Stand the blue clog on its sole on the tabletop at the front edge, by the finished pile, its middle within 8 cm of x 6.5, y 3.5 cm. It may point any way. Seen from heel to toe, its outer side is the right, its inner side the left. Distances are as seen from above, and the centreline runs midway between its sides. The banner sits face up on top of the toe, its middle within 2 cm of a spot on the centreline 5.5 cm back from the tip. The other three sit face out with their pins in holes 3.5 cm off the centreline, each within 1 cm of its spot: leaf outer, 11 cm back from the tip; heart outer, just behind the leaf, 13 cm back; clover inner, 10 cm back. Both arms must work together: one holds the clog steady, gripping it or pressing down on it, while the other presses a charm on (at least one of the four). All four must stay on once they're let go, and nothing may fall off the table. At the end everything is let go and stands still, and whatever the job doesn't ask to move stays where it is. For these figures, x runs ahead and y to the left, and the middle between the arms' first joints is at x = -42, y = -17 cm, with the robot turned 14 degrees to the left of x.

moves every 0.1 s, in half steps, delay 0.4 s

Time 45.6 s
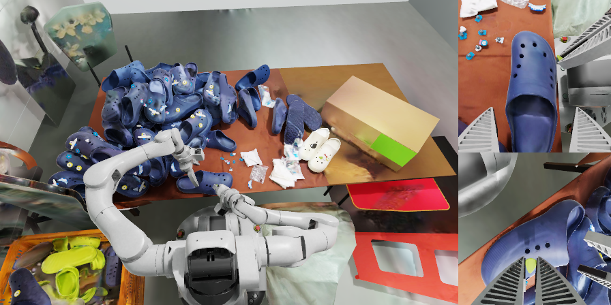C557 R480803390462571560423440522017e592753308 L457797403523597498504497400119e387685346

R503506497
R501506496
R501506496
R503506497
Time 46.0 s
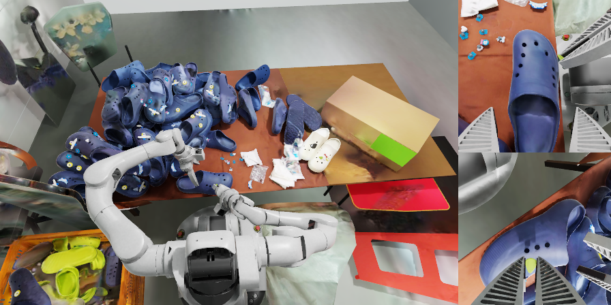C557 R480803390462571560422441521017e591754308 L457797404522597498503498400119e388684346

R503506497
R501506496
R501506496
R501506496
R501506496
R501506496
R503504497
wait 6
L503524497501498496500
L504542495502496494500
L505540486498496496500
L506532487
L507530492
L505530494
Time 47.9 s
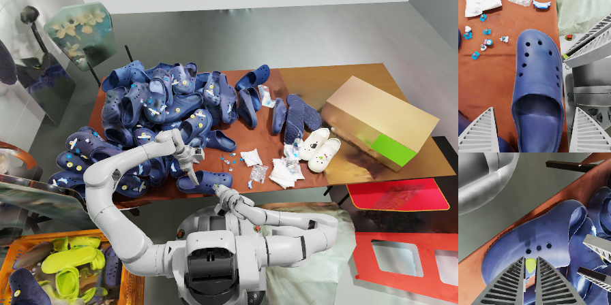C557 R481804390463571560422441521017e592753308 L457800405524597501504500400119e387685346

L504526493498498499500
L501522493
L501518493
L501516493
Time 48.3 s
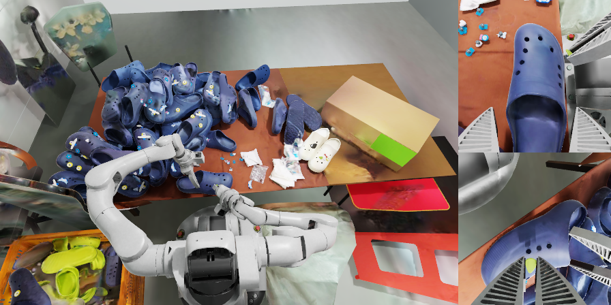C557 R481804390463571560422441521017e592753308 L458805405525597501505499400119e387689346

L502516494
L502514494
L502514494
L501512496
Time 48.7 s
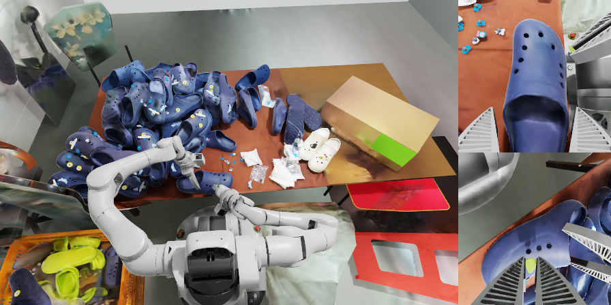C557 R481804390463571560422441521017e592753308 L457809404525597501506499400119e387691346

L501510496498502499494
L501506496498502499494
L500504494498500499488
L499504492498500499488
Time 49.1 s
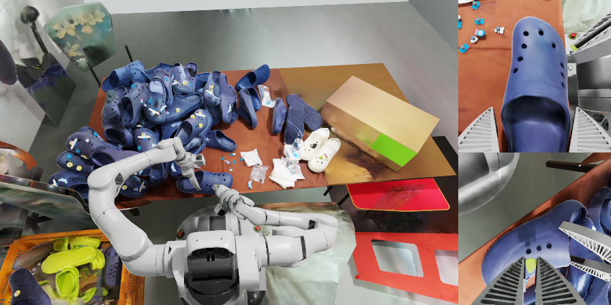C557 R481804390463571560422441521017e592753308 L458810404525597501506499400119e387692347

L501504493498500499488
L500504494499500502488
L500504494499500502494
L500504494498500499494
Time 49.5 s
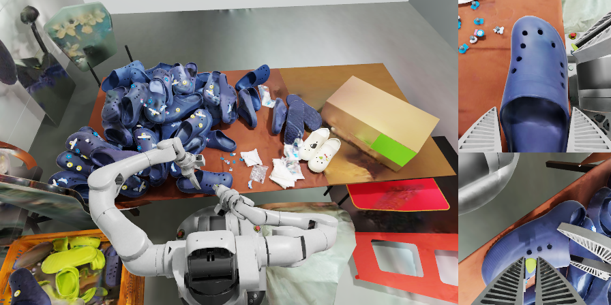C557 R481804390463571560422441521017e592753308 L458811404526597501505499400108e387692347

L500502494498500499494
L500502494498500499504
L500504494
L500504494
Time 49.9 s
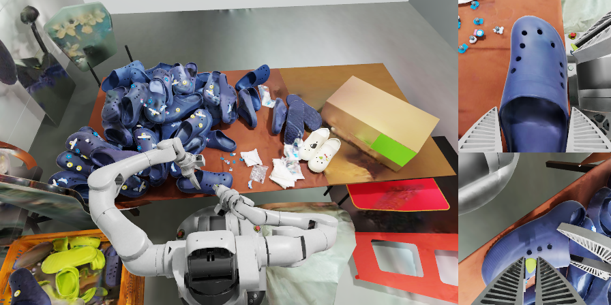C557 R481804390463571560422441521017e592754308 L458811404525597501505499400107e387692347

L500504494
L500504494
L500504494
L500504494
R497504500 L500504494
R494508500 L500504494
R493512502 L500504494
R495510503 L500504494
R495510503 L500504494
R495510503 L500504494
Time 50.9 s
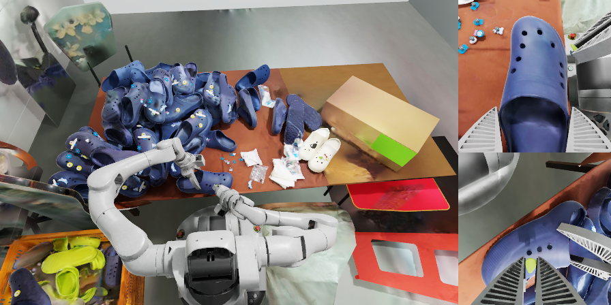C557 R480804390463571559422441521017e591754308 L458811404526597501505499400107e387692346

R493510505 L500504494
R493508505 L500504494
R493508505 L500504494
R493508508 L500504494
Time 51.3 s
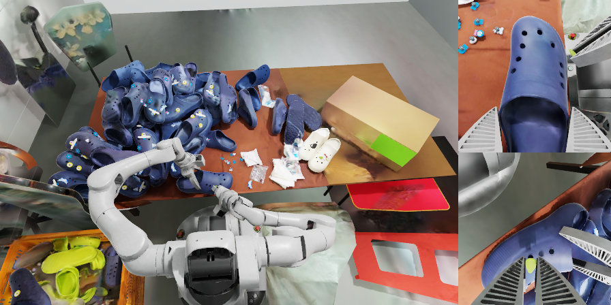C557 R479807390463571559422441522017e590755308 L458811404526597501505499400107e387692346

R495508509 L500504494
R496506510 L500504494
R498504509 L500504494
R498500506 L500504494
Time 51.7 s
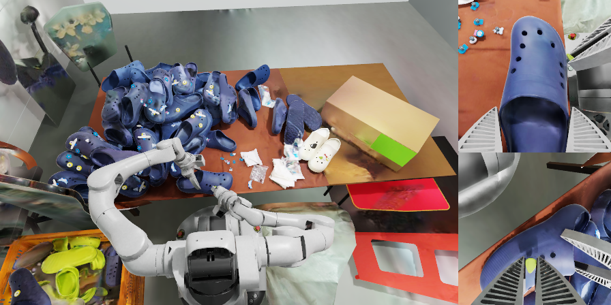C557 R478809390463571559422441522017e589756308 L458811404526597501505499400107e387692346

R497498503 L500504494
R497498503 L500504494
R499498504 L500504494
R499498504 L500504494
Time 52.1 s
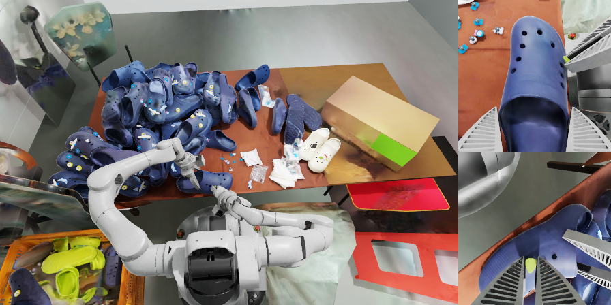C557 R478810391463571559422441522017e588756308 L458811404526597501505499400107e387692346

R499498504 L500504494
R499498504 L500504494
R500498506 L500504494
R500498506 L500504494
R500498503 L500504494
L500504494
R500498503 L500504494
R500498506 L500504494
R500498506 L500504494
R502498504 L500504494
R500498503 L500504494
R499498504 L500504494
R499496504 L500504494
R499496504 L500504494
R500496503 L500504494
R500496503 L500504494
R499498504 L500504494
R499498504 L500504494
R500496503 L500504494
R499496504 L500504494
R498496506 L500504494
R496496507 L500504494
R496498507 L500504494
R498500506 L500504494
R499500504 L500504494
L500504494
L500504494
L500504494
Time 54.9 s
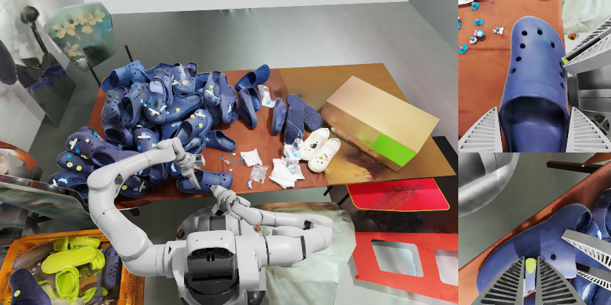C557 R477810392463571559422441521017e588757308 L458811404526597501505499400107e387692346

L500504494
L500504494
L500504494
L500504494
L500504494
L500504494
R499500504 L500504494
R499500504 L500504494
R499500504 L501504493
R500500500 L501502493
L501502493
R501498498 L501502493
R501498498 L501502493
L501502493
L501504493
L501504493
R503496497 L501502493
R503496497 L501502493
R503496500 L501504493
R506496502 L501504493
R505498504 L501502493
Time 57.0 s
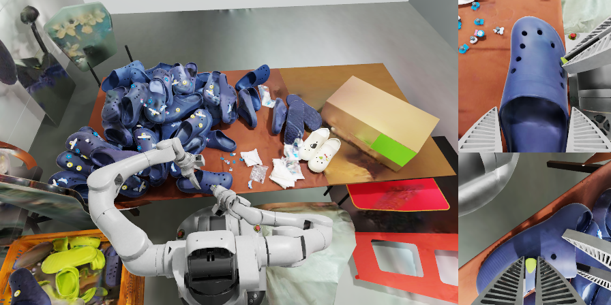C557 R477809392463571559422441521017e588756308 L458811404526597501505499400107e387692346

R503498503 L501502493
L501504493
L501504493
L501502493
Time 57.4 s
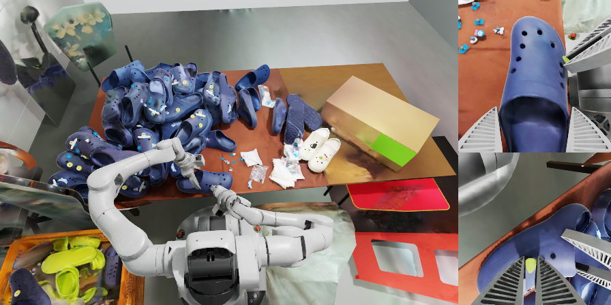C557 R478809392463571560422441521017e589756308 L458811404526597501505499400107e387692346

L501502493
L501504493
L501504493
L501502493
R500502503 L501502493
L501504493
R499502504 L501504493
R499502504 L501502493
R499502504 L501502493
R498502506 L501504493
R498502506 L501504493
R496502505 L501502493
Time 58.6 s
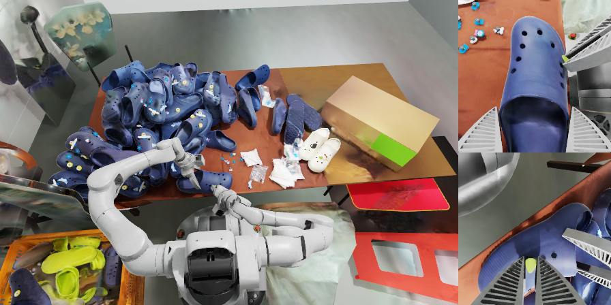C557 R478809392463571559422441521017e589756308 L458811404526597501505499400107e387692346

R500500500 L501502493
L501502493
L501502493
L501502493
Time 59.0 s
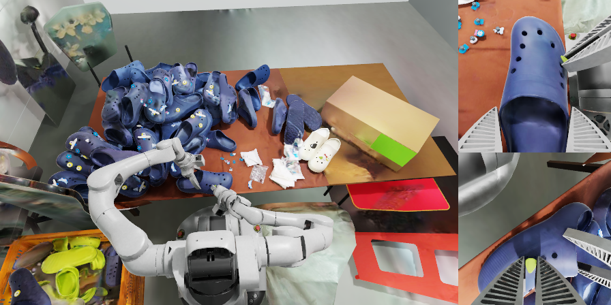C557 R478810392463571559422441522017e588756308 L458811405526597501506500400107e387692346

L501502493
R498498499 L501502493
R500496497 L501502493
R497498495 L501502493
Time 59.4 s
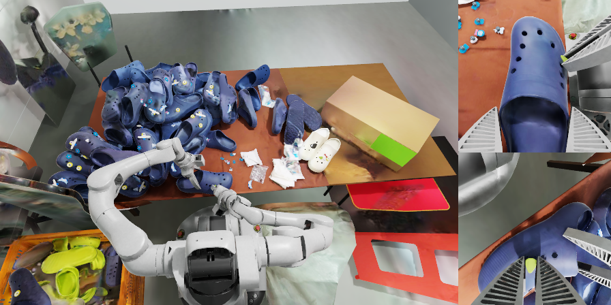C557 R478810392463571559422441521017e588756308 L458811405526597501506500400107e387692346

R494502495 L501502493
R491502495 L501502493
R497504495 L501502493
R500506497 L501502493
R500506497 L501502493
R500506497 L501502493
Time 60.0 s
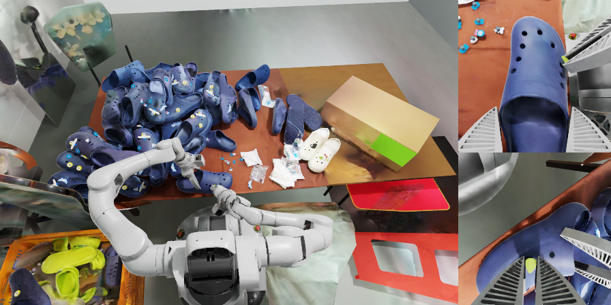C557 R477809392462571560422441521017e588757308 L458811405526597501506500400107e387692346

R500504497 L501502493
R501504496 L501502493
R501504496 L501502493
R500504497 L501502493
R500504497 L501502493
R500504497 L501502493
R500504497 L501502493
R500504497 L501502493
L501502493
L501502493
L501502493
L501502493
R502502501 L501502493
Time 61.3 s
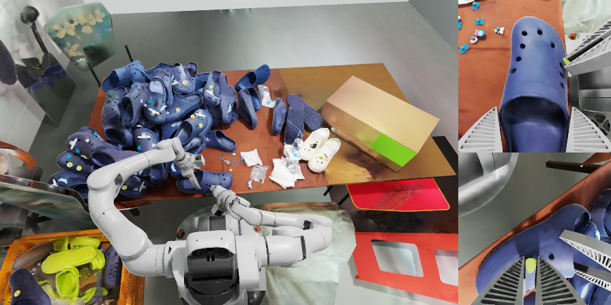C557 R477809392463571560422441521017e588757308 L458811405526597501506500400107e386692346

R502504501 L501502493
R502504501 L501502493
R500504500 L501502493
L501502493
R500504500 L501502493
L501502493
L501502493
L501502493
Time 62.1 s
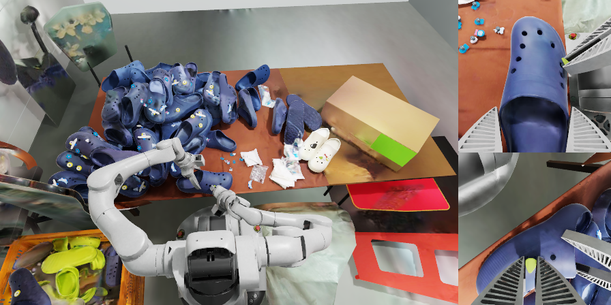C557 R477810392463571560422441521017e588757308 L458811405526597501506500400107e387692346

L501502493
L501502493
L501502493
L501502493
L501502493
L501502493
R498502499 L501502493
R497502500 L501502493
R497504500 L501502493
R500500500 L501502493
L502502494
L502502494
L501502493
R501496496 L501502493
R502494494 L501502493
R501492496 L501502493
R500492500 L501502493
R500494503 L501502493
R499494504 L501502493
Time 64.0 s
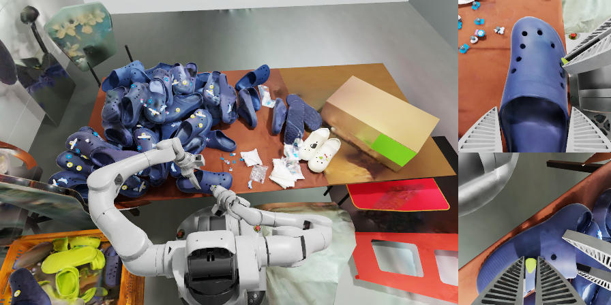C557 R477810392463571560422441521017e588757308 L458811405526597501506500400107e387692346

R497494503 L501502493
R499494504 L501502493
R499494504 L501502493
R499494504 L501502493
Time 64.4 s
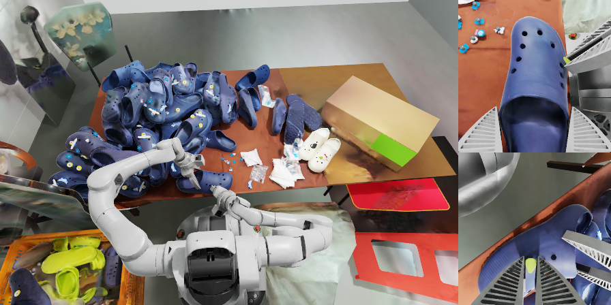C557 R477810391463571559422441521017e588757308 L458811405526597501506500400107e387692346

R499494504 L501502493
R499494504 L501502493
R500496503 L501502493
L501502493
L501502493
L501502493
R499498502 L501502493
R499498504 L501502493
R498500506 L501502493
R499500504 L501502493
R500502503 L501502493
R499502502 L501502493
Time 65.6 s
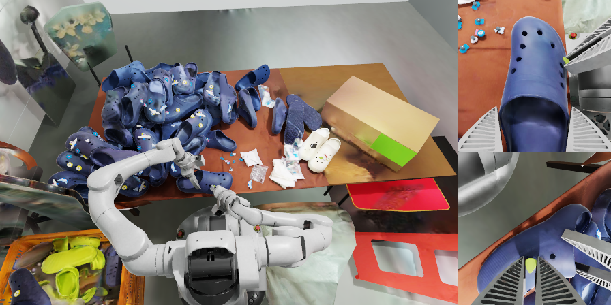C557 R477809392463571559422441521017e588757308 L458811405526597501506500400107e386692346

L501502493
L501502493
L501502493
L501502493
L501502493
L502502494
L501502493
L501502493
R500500503 L501502493
L501502493
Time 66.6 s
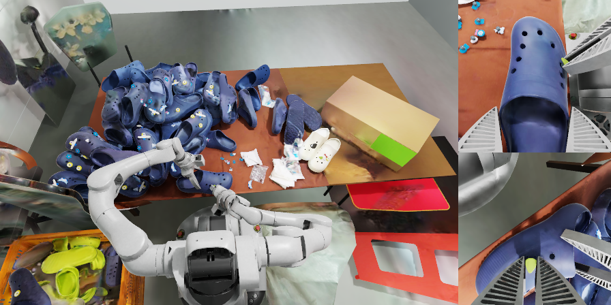C557 R477809392463571560422441521017e587757309 L458811405526597501506500400107e386692346

R499502502 L501502493
R499504502 L501502493
R500500500 L502502494
L504502493
L502502491
L502502491
R501498498 L501502493
R501496496 L502504491
R505498494 L504504493
R508504494 L504502493
R507504495 L502502491
R504504495 L502504491
L501504493
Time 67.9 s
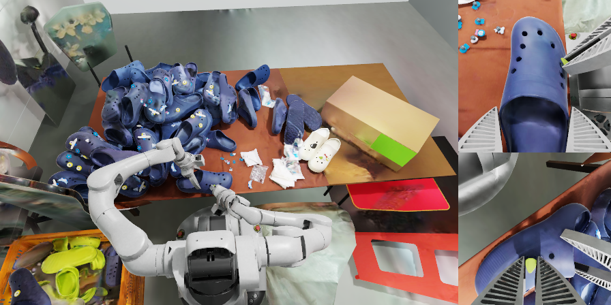C557 R477809392463571560422441521017e588757309 L457811405526597501506500400107e386692346

L502502491
L502502491
L502504491
L504504493
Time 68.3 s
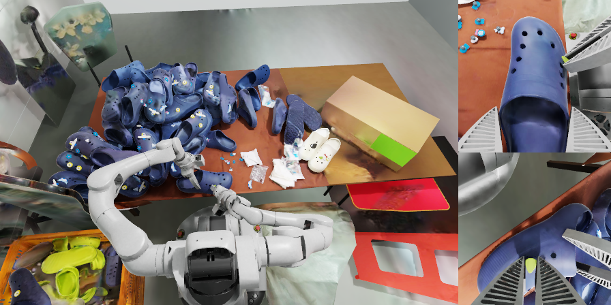C557 R478810392463571560422441521017e588756308 L457811405526597501506500400107e386692346

L504504493
L502504491
L502502491
L501502493
R499502502 L502504491
L504504493
R500502503 L502502491
R499504504 L502502491
R499504504 L502504491
R497504503 L504504493
R499504502 L504504493
R500500500 L502502491
L502502491
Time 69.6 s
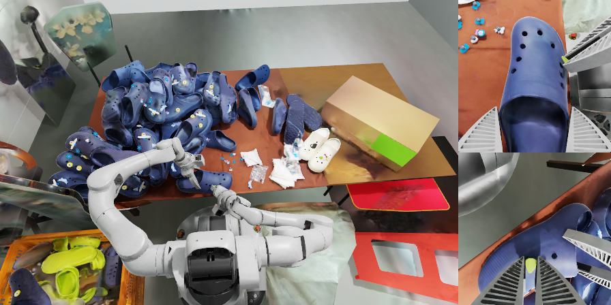C557 R478810392463571560422441521017e588756308 L457811405526597501506500400107e386692346

L501502493
L504502493
R501498498 L504502493
R501496496 L501504493
R500496500 L501504493
R500496503 L502502491
R500496503 L502502491
R500496503 L502502491
R499498504 L504504493
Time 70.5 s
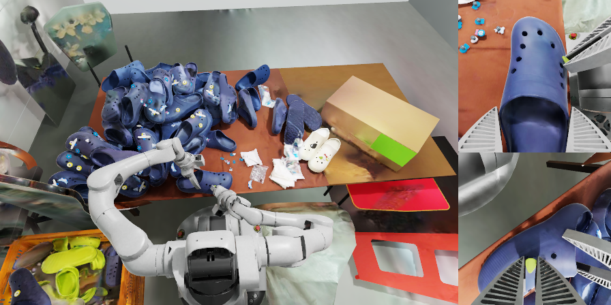C557 R478809392462571560422441521017e588756308 L457811405526597501506500400107e386692346

R500498503 L504504493
L502502491
L502502491
L501504493
L502504491
L502502491
L502502491
L504504493
R499500502 L504504493
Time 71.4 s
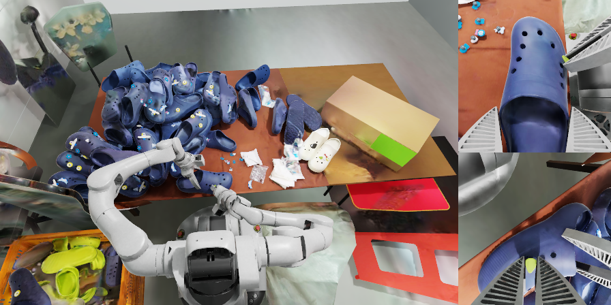C557 R478809392463571560422441521017e588756308 L457811405526597501506500400107e386692346

R499502504 L502504491
R499502504 L502502491
L501502493
L502504491
R497502503 L502504491
L502504491
L502502491
L502502491
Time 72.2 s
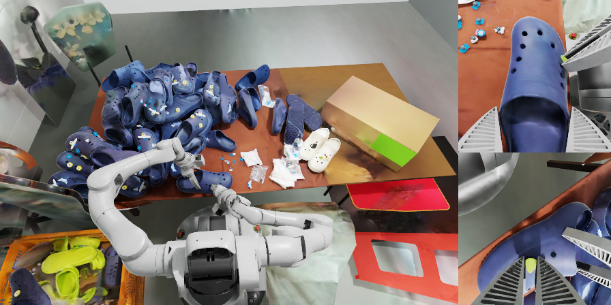C557 R478809393463571560422441521017e588756309 L457811405526597501506500400107e386692346

L502504491
L504504493
L502504491
L502504491
L501502493
L501502493
L502504491
R499502502 L504504493
L502504491
R500500500 L502502491
L502502491
R501498498 L502502491
L502502491
L502504491
R503496497 L504504493
R502496494 L502504491
R501500493 L502504491
R498506490 L502502491
R496508489 L502502491
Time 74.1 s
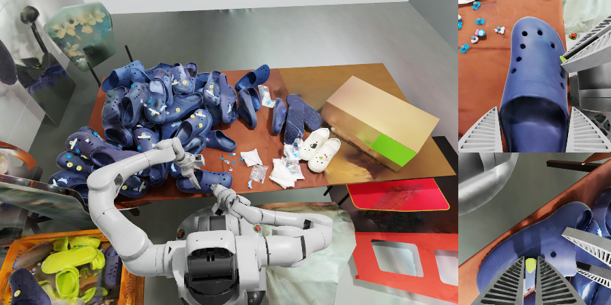C557 R478809393463571560422441521017e588756309 L457811405526597501506500400107e386692346

R496508489 L502504491
R499508492 L502504491
R502506494 L502504491
R502506494 L502502491
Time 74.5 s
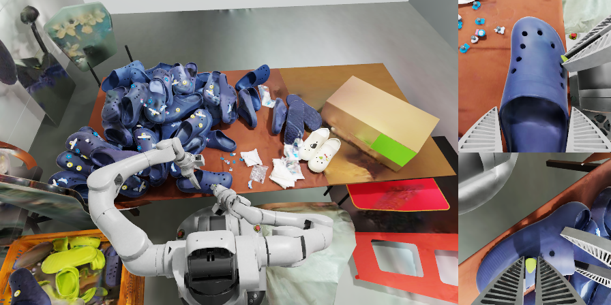C557 R477809392462571560422441521017e588756308 L457811405526597501506500400107e386692346

R502506494 L502502491
R502506494 L502504491
R501506493 L502504491
R501504496 L502504491
L502502491
L502502491
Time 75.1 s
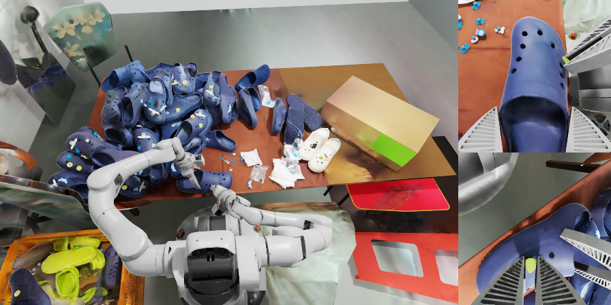C557 R477809392463571560422441521017e588757308 L457811405526597501506500400107e386692346

L502504491
L502504491
R498502499 L502504491
R496504499 L502502491
R497504500 L502502491
R499504502 L502504491
R499504502 L502504491
R499504502 L502504491
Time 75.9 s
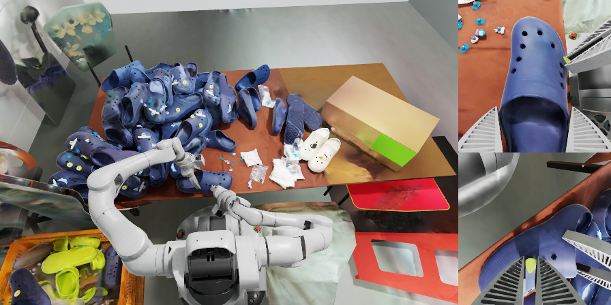C557 R477810391463571560422441521017e588757308 L457811405526597501506500400107e386692346

L502502491
L502504491
L502504491
L502504491
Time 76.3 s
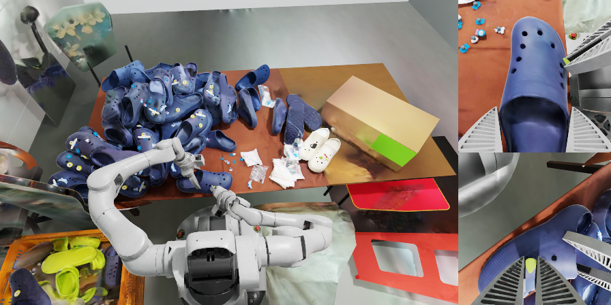C557 R477810391463571560422441521017e588757308 L457811405526597501506500400107e386692346

L502504491
L502504491
L502504491
L502502491
L502504491
R499500502 L502504491
R500502503 L502504491
R500500500 L502502491
L502502491
R501498498 L502504491
L502504491
L502504491
R503496497 L502502491
R502494494 L502502491
R506494500 L502504491
R506494505 L502504491
R506494508 L502504491
R502492507 L502504491
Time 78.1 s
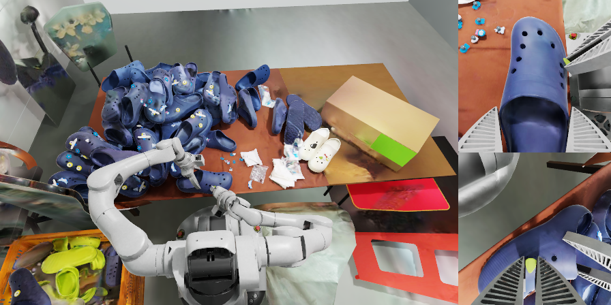C557 R477810391462571560422441521017e588757308 L457811405526597501506500400107e386692346

R502492507 L502502491
R500492506 L502504491
R500492506 L502504491
R500492506 L502504491
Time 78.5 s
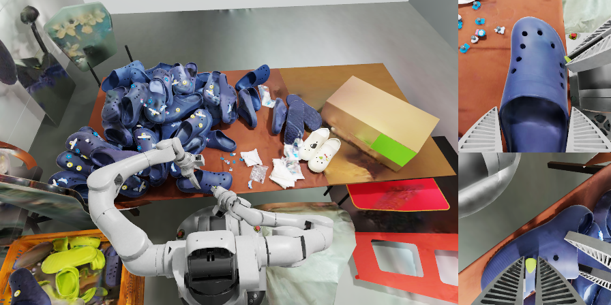C557 R478810391463571559422442521017e589756308 L457811405526597501506500400107e386692346

R500494506 L502504491
R500494506 L502502491
R499496504 L502502491
R499496504 L502504491
R499496504 L502504491
R499496502 L502504491
R499496502 L502504491
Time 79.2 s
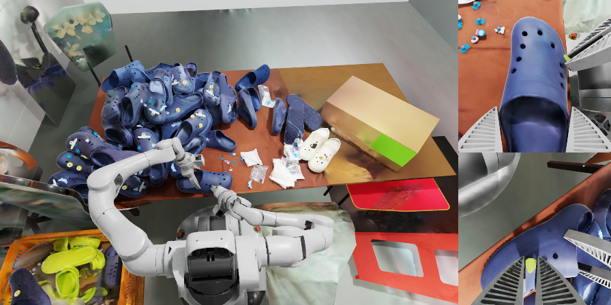C557 R478810391463571559422441521017e589756308 L457811405526597501506500400107e386692346

L502504491
L502502491
L502504491
L502504491
L502504491
L502504491
L502502491
R500500503 L502502491
R499502504 L502504491
R499502504 L502504491
R499504504 L502504491
R499504504 L502504491
R500504503 L502504491
L502502491
L502504491
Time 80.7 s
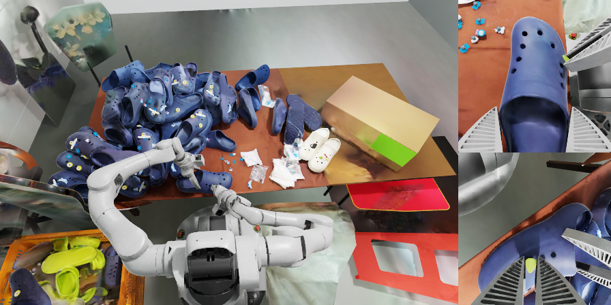C557 R478809392463571560422441521017e588756308 L457811405526597501506500400107e386692346

L502504491
L502502491
L502504491
L502504491
L502504491
L502504491
L502502491
R501502498 L502504491
L502504491
L502504491
R500502500 L502504491
L502504491
L502504491
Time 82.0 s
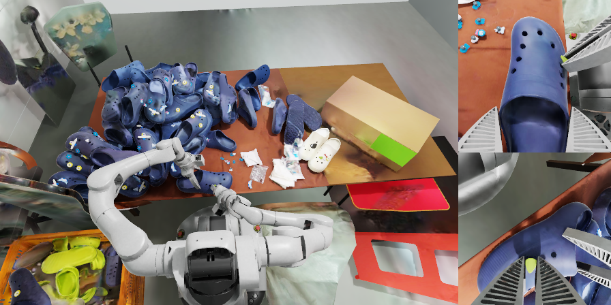C557 R478810393463571560422441521017e588756308 L457811405526597501506500400107e386692346

L502504491
L502502491
L502502491
L502504491
L502504491
L502504491
L502504491
L502504491
R500502500 L502502491
R500504500 L502504491
L502504491
R500500500 L502504491
L502504491
R501498498 L502504491
L502502491
L502502491
R501496496 L502504491
R502494494 L502504491
R497496495 L502504491
R492498493 L502504491
R490498494 L502502491
R493500496 L502502491
L502504491
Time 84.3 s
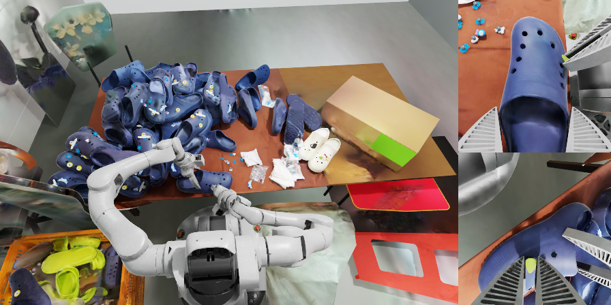C557 R478809392463571559422442521017e588756308 L457811405526597501506500400107e386692346

L502504491
L502504491
L502504491
L502502491
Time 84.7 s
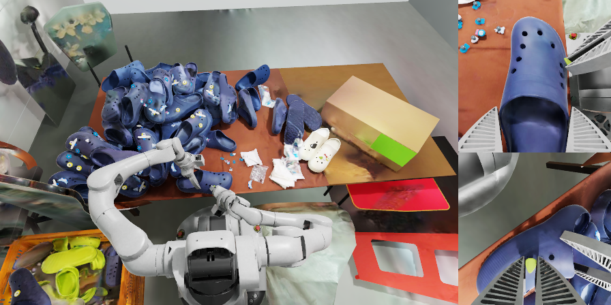C557 R477809391462571559422441521017e588757308 L457811405526597501506500400107e386692346

L502502491
L502504491
R500502500 L502504491
R499504502 L502504491
L502502491
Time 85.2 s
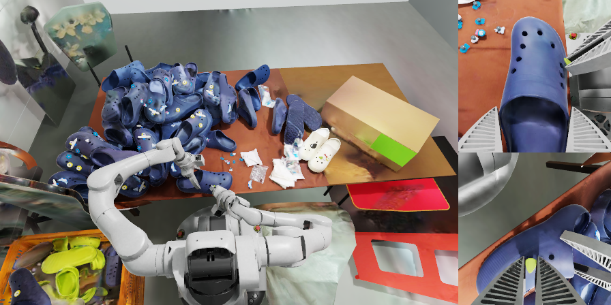C557 R477809391463571560422441521017e587757308 L457811405526597501506500400107e386692346

R499502502 L502502491
L502504491
R499500502 L502504491
L502504491
L502504491
L502502491
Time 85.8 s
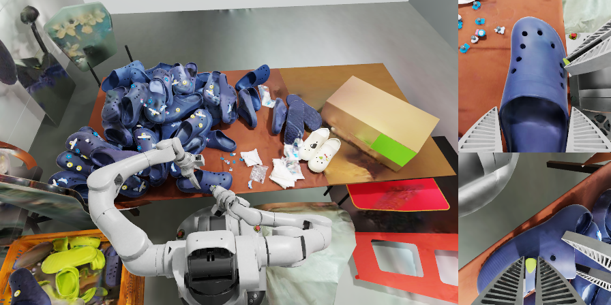C557 R477810392463571560422441521017e587757308 L457811405526597501506500400107e386692346

L502504491
L502504491
L502504491
L502504491
L502502491
R499502502 L502502491
L502504491
R499502502 L502504491
R499502502 L502504491
R497502503 L502504491
R500500500 L502504491
L502502491
L502502491
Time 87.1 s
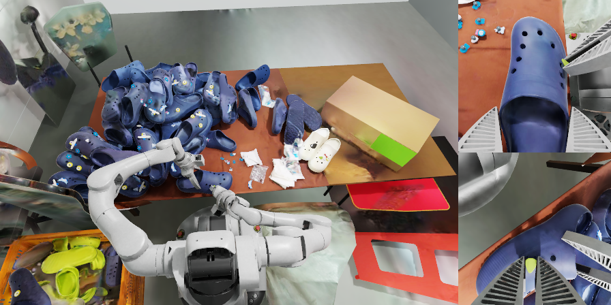C557 R477810392463571560422441521017e587757308 L457811405526597501506500400107e386692346

L502502491
R503496497 L502502491
R504492493 L502502491
R504492498 L504502493
R505492504 L504502493
R503494505 L502502491
R502492507 L502502491
R502494504 L502502491
R502494504 L502502491
R502494504 L502502491
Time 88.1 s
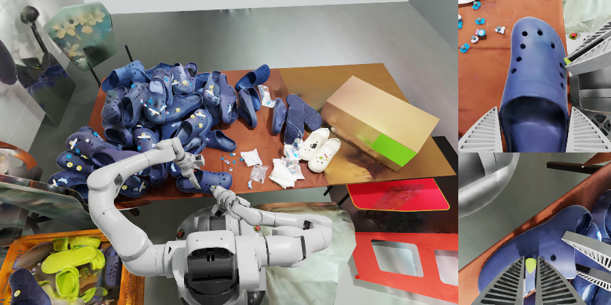C557 R477810392463571559422441521017e588757308 L457811405526597501506500400107e386692346

R500496503 L502502491
L502502491
L502502491
L504502493
